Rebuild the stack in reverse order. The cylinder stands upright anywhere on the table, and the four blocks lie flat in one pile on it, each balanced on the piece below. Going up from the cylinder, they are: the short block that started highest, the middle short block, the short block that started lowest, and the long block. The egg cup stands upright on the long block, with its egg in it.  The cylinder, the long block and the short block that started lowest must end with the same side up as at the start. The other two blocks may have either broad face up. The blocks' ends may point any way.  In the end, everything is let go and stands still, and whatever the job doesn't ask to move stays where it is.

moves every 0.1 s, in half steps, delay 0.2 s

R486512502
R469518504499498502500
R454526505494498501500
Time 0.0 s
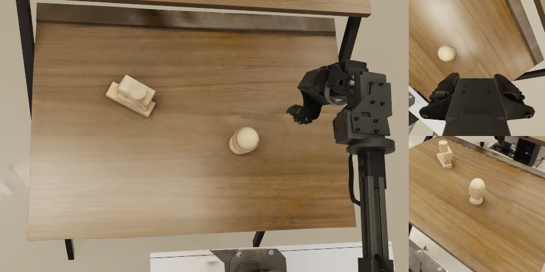C574 R567644298496598520449515415050

R441534505492496497500
R434534507492492497500
R434530510492492497500
R434532510492494497500
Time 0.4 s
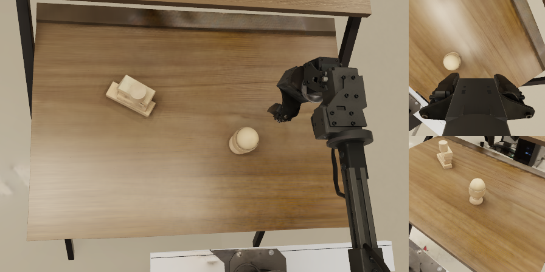C574 R561648299495599516448512415050

R433534509492494497500
R433530509491492498500
R435530506491494498500
R435530506492494497500
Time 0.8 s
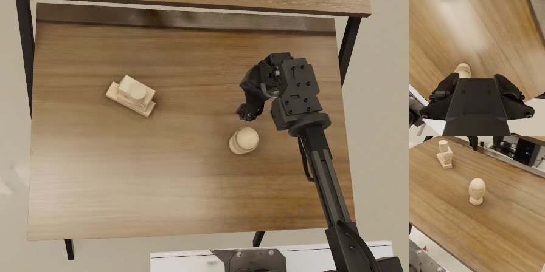C574 R548657300497600507451504413050

R434530507492494497500
R456518504496494499500
R462516504497496498500
R461512505498498499500
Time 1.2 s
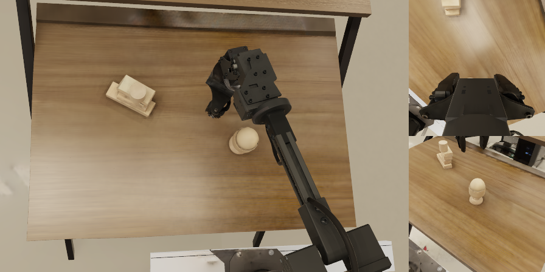C574 R537663301498600501453500412050

R459516504498496499500
R472510501
R476506502
R476504505
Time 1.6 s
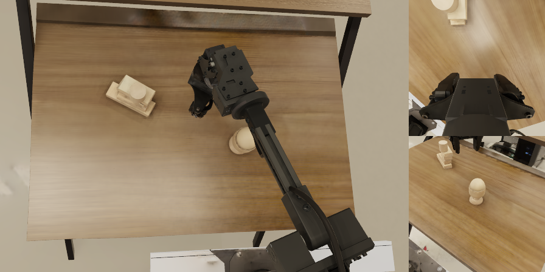C574 R531667302499600498454498411050

R475502506
R476502505
R479502504
R479502504
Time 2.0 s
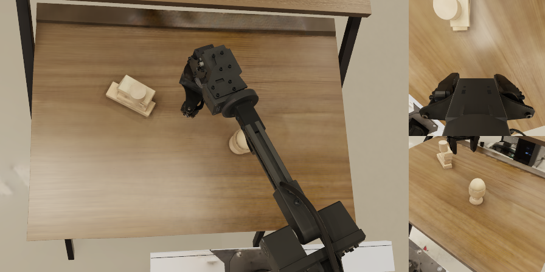C574 R528669302500600497454497411050

R479502504
R485500503
R489496501
R492494501
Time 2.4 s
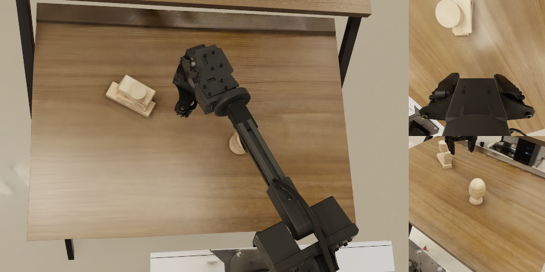C574 R526670303500600496454497411050

R492494501
R493494502
R493492502
R494496501
R496498502
R499498502
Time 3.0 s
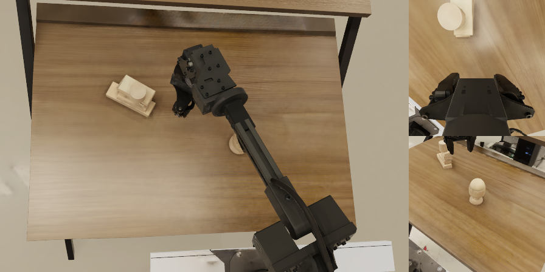C574 R525670303500600497454497411050

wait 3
R496492499
R491486496498500499500
R478482499
R468486498
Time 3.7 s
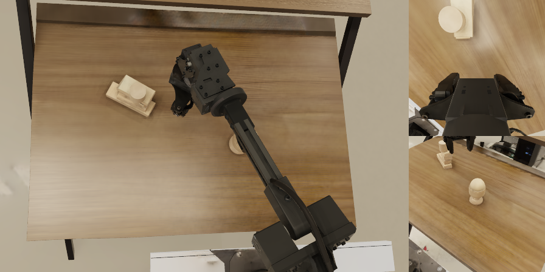C574 R524670303500600498454498411050

R456488502
R447496500
R466500499
R467502497500498500500
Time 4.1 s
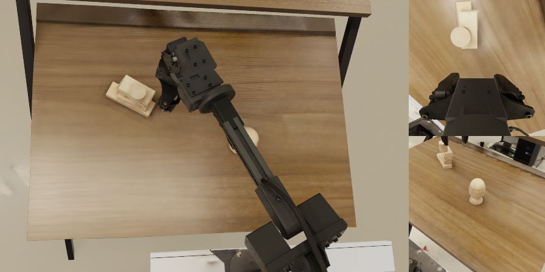C574 R517666304499600499453499412050

R467502500
R467500500
R477504497
R481506498
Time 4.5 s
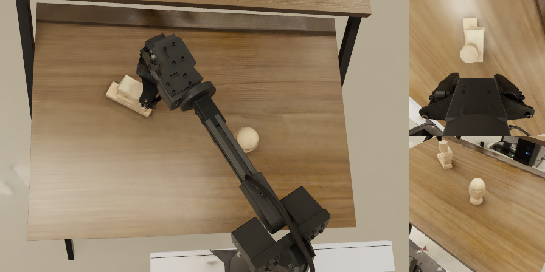C574 R510665304498600500454499411050

R484504498
R484506498
R484506498
R490504497
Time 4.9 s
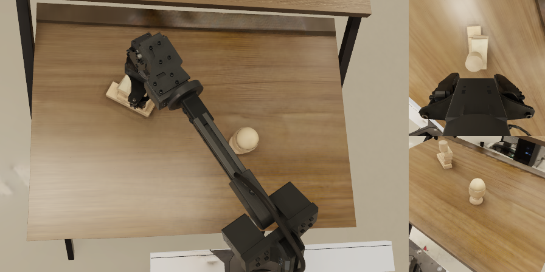C574 R506666304498600500454499411050

R493508500
R493512502500500500500
R496512502
R496506499
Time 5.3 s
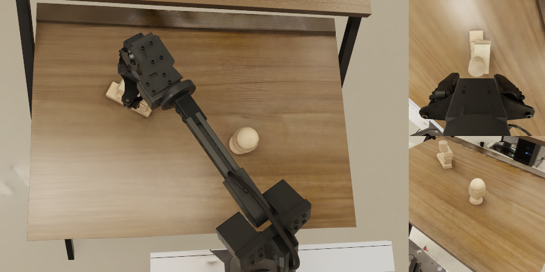C574 R504666304499600500454499411050

R498502499
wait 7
R502512497
R505524494
R504528495
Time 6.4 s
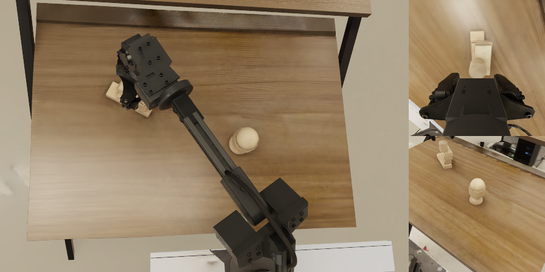C574 R504667304499600499454499411050

R504526495
R502522497
R504520495
R504518495497500498489
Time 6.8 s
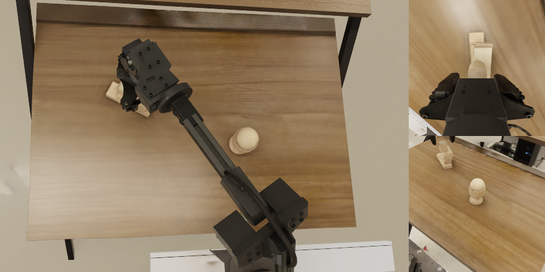C574 R504671304498600501454500411050

R502514497497500498489
R501510498498500499475
R502508497498500499481
R501504498500500500490
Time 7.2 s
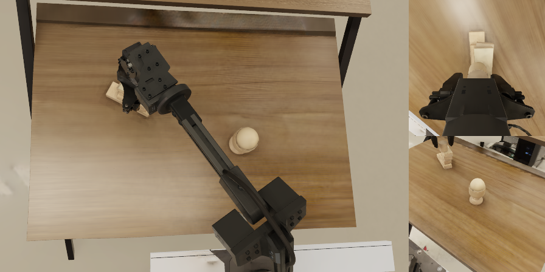C574 R504674304499600500454499411036

R501504498500500500493
R501484496500500500493
R499464494502500501493
R502470481502496501490
R506480469502492501490
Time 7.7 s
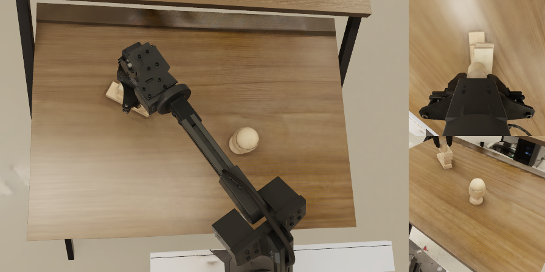C574 R504673304499600500454499411028

R510490454502482501490
R511500446500472500504
R513504437500464500500
R513506434500464500490
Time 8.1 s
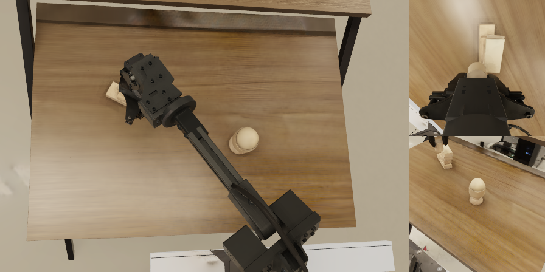C574 R505671297499600499460499408028

R514510433500462500490
R514512433500462500504
R514516435500464500500
R512516441500466500490
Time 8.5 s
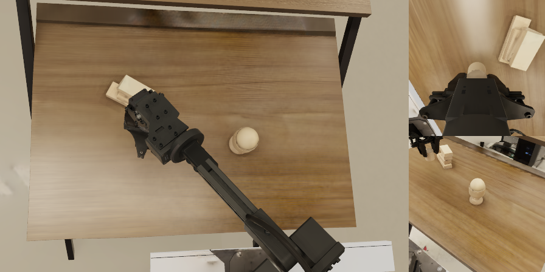C574 R507673285499600499485499401028

R507508465500478500490
R506514472500482500490
R507520475502482501504
R505518476500486500500
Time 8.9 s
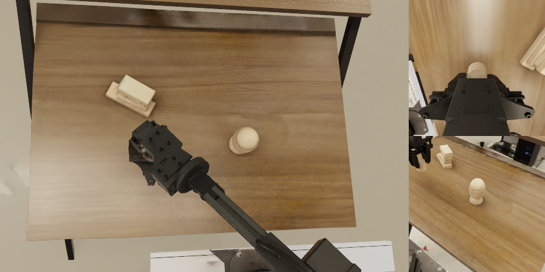C574 R509676276499600499503499400028

R503516487500492500490
R503518492498494499490
R506520492497496498504
R503518492
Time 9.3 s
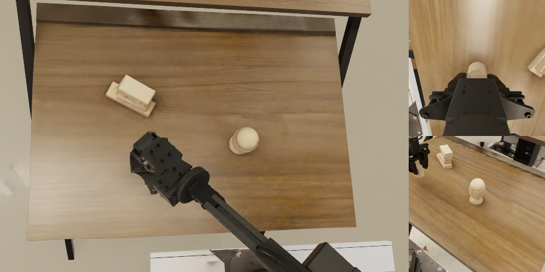C574 R510680273499600499510499401028

R503518492498498499490
R502512494
R504512495498498499504
R502516497
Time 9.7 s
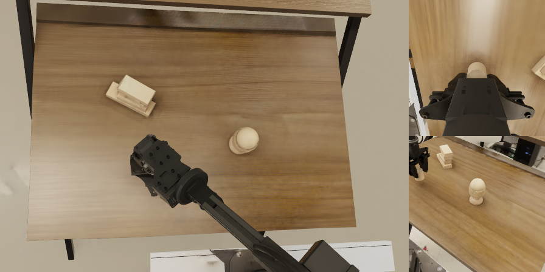C574 R510682272499600499511499401028

R504516498498498499490
R502510497
R502504497498498499504
R502502497
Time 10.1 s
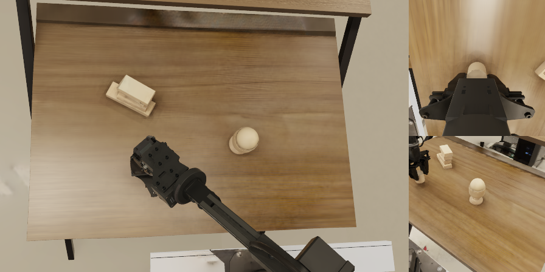C574 R510685272500600499511499401028

R502502497500498500490
R502502497
R504502498500500500504
hold
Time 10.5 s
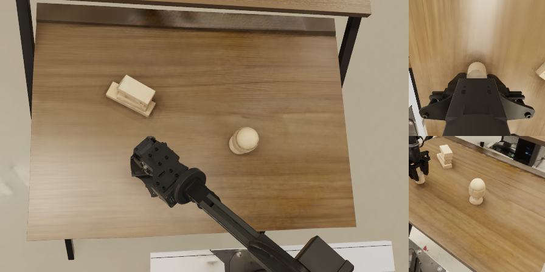C574 R510685272500600499512499401028

R500500500500500500490
hold
R500500500500500500504
R503504502
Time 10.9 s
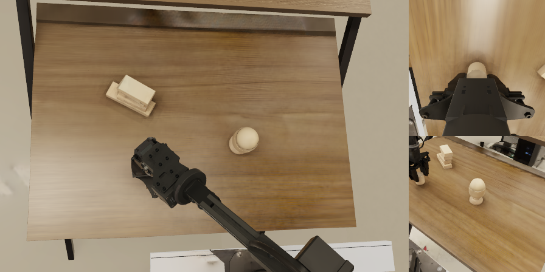C574 R510685271500600498512498401028

R509506504500500500490
R512508507
R509508504500504500504
R505510504
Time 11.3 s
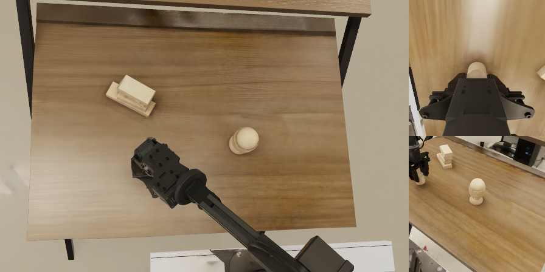C574 R510686271500600499514499401028

R508514503498502499490
R508514503
R508508503498502499504
R506504502
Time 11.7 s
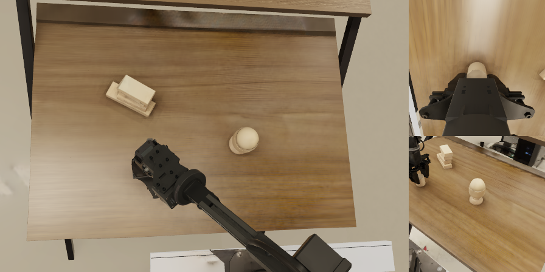C574 R511687271500600499514499401028

R505502504500504500490
R505502504
R505502504
R503502502
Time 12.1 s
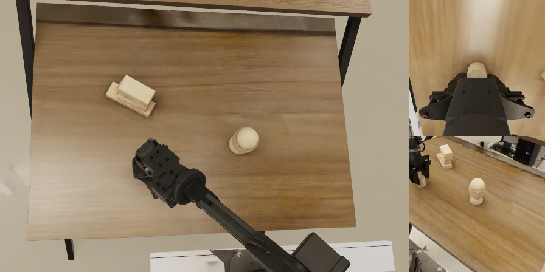C574 R511688271500600499514499401028

hold
hold
R502500501500500500518
R502500501500500500518
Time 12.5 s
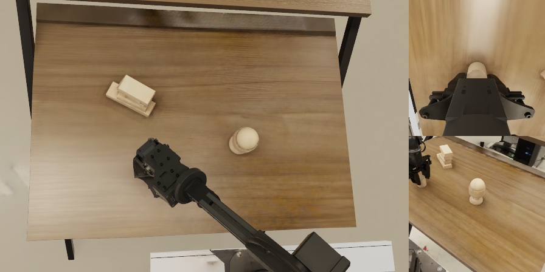C574 R511688272500600499514499401028

R498480503502500501513
R495458504
R493452510503500502500
R491452516
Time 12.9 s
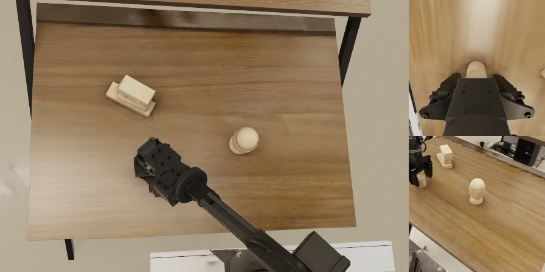C574 R512687271501600498513498401045

R489462527502512501500
R490472536500522500500
R488476549502528501500
R490480553500530500500
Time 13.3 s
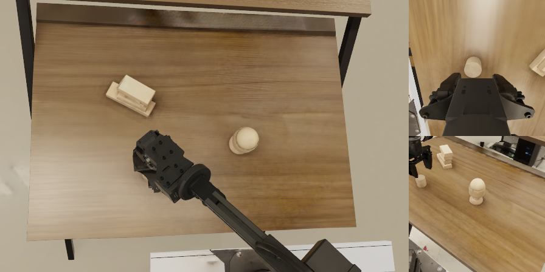C574 R510680274500600498509498400045

R485482562500532500500
R484486566500534500500
R483490568502536501500
R484492566502536501500
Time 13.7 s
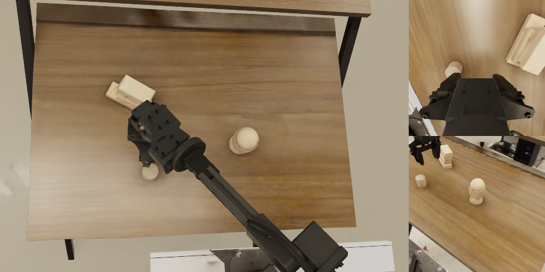C574 R508676285499600499487499401045

R485492562500532500500
R489494554500526500500
R489496544500522500500
R492498534500514500500
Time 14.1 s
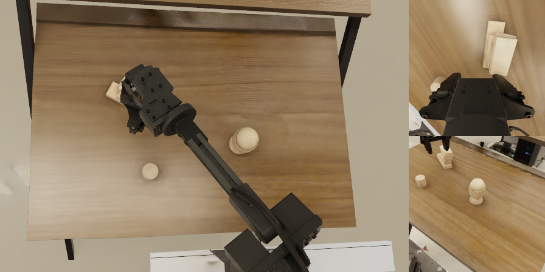C574 R505675298499600499464499407045

R492498530502506501500
R495498524
R495496519500504500500
R495496516
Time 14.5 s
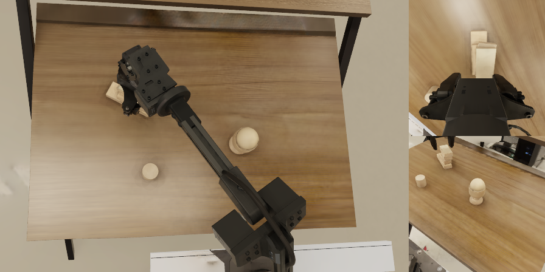C574 R504675304499600500456499410045

R496496512
R496500509
R496502509502500501500
R496504509503498502500
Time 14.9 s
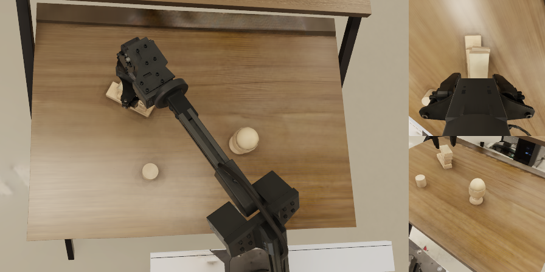C574 R503675307499600499455499411045

R495500506
R495496504
R496496502
R496496502
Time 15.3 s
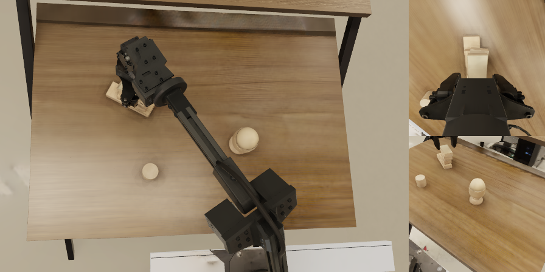C574 R503676307499600499455499411045

R495494504
R496494502
R498494503
hold
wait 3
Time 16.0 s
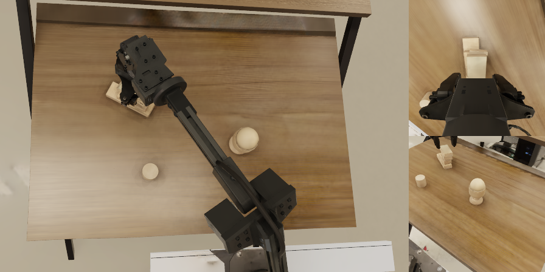C574 R503676308499600500455499411045

R499506502500502500500
R498514506502504501500
R500524500498502499500
R505532494
R505526494497502498493
R503518492497502498493
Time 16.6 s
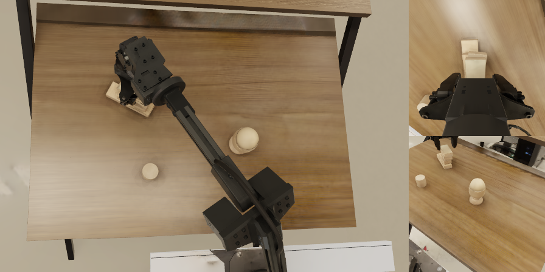C574 R502678309498600501455500411045

R502512497497502498479
R502508497498502499483
R502506497498502499491
R502506497498500499493
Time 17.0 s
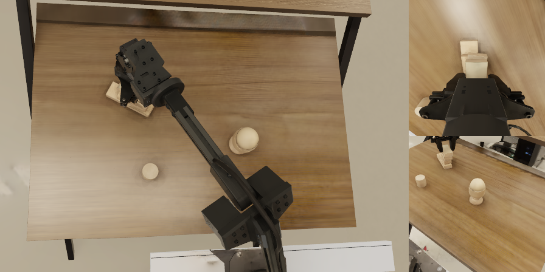C574 R503680309498600501455500411031

R502486497500500500493
R502466497502502501493
R499466482502496501490
R496474466502490501490
R501482450500480500504
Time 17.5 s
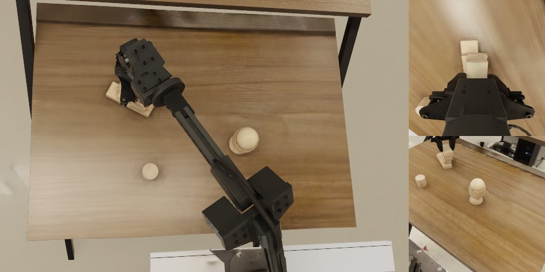C574 R503678308498600501454500411029

R505486444500472500500
R504488435500466500490
R504490432502462501490
R506494429502462501504
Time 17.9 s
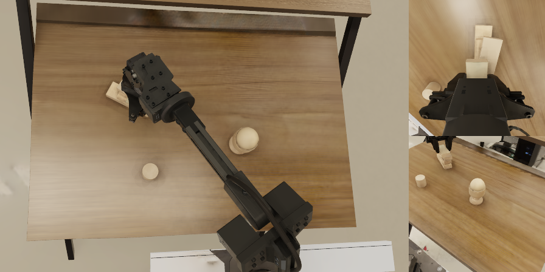C574 R506676300499600499464499407029

R506496429502464501500
R506496429500462500490
R507496432500462500490
R501496456502476501504
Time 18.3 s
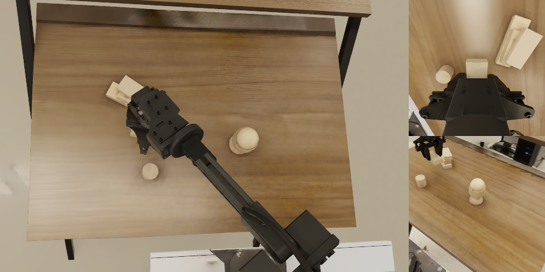C574 R508676287499600499488499401029

R501498463502480501500
R503502460502478501490
R504504455500478500490
R499500472500486500504
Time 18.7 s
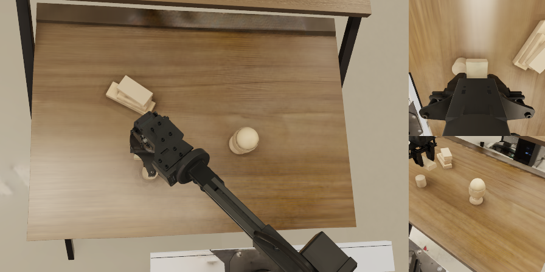C574 R510677278499600499504499400029

R497504480502494501500
R499510482502496501490
R499510479
R498504486500496500504
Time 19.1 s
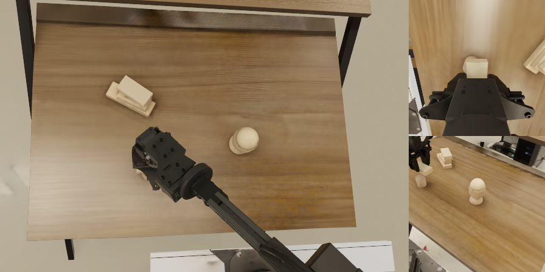C574 R510678274499600499510499401029

R497506490
R498510493500498500490
R498514493
R498514493500498497504
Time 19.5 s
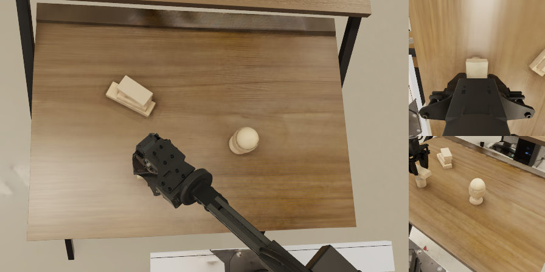C574 R511679272499600499512499401029

R498510493
R498506493498498499490
R498502496
R498502496498498499504
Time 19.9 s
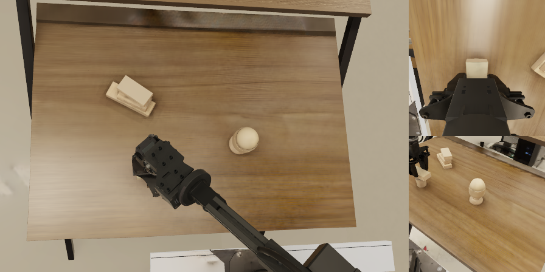C574 R510681272499600499511499401030

R498502496
R498500496500498500490
hold
hold
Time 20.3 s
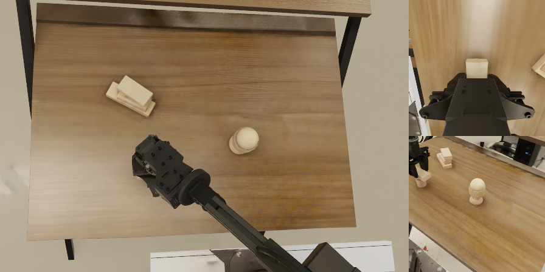C574 R510681272499600499511499401030

R498500499500498500504
hold
R500498500500500500490
R500506500
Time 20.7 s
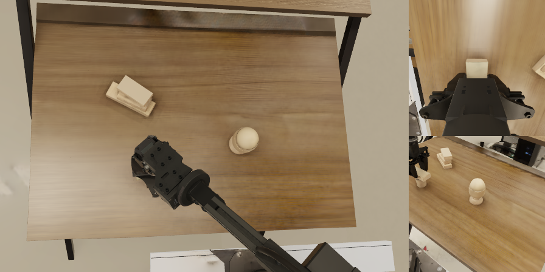C574 R510681271499600499512499401030

R498512499502498501490
R497514500502496501504
R498512499
R497506500500498500490
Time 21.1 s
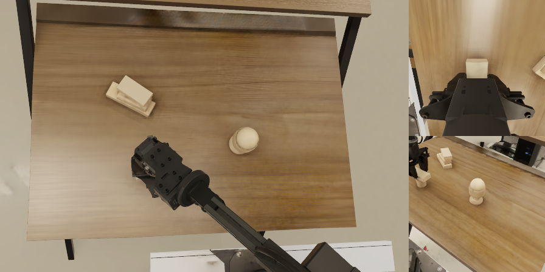C574 R510682271499600500512500401030

hold
hold
R500502500500498500504
R500502500500498500517
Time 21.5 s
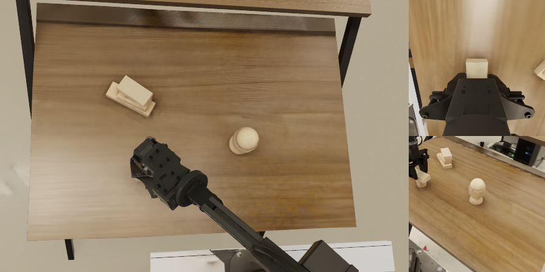C574 R510683271499600499512500401030

R500500500500500500517
R499480502502500501511
R495460504
R497462518502504501500
